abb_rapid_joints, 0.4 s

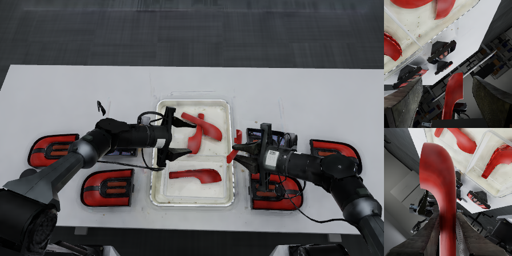R joints 2 65 -32 77 52 25, 240 -107 217, 39 79 -48, -77 -2 -64, 20. L joints -17 92 -51 -81 47 -25, 299 18 172, 19 -83 -53, 79 -20 58, 65. Camera 1 -2 856, 43 1 -90, 0 -100 -2
T_ROB_R: MoveAbsJ [2.0,65.3,-32.0,76.5,52.1,24.6], vmax, fine, tool0;
T_ROB_R: g_MoveTo 20.0;
T_ROB_L: MoveAbsJ [-17.4,92.5,-51.3,-80.8,47.4,-25.1], vmax, fine, tool0;
T_ROB_L: g_MoveTo 64.5;

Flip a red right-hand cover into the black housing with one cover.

T_ROB_R: MoveAbsJ [-3.9,64.0,-35.2,60.6,47.2,37.8], vmax, fine, tool0;
T_ROB_R: g_MoveTo 0.0;
T_ROB_L: MoveAbsJ [-22.3,99.4,-62.4,-58.6,35.9,-47.9], vmax, fine, tool0;
T_ROB_L: g_MoveTo 65.2;
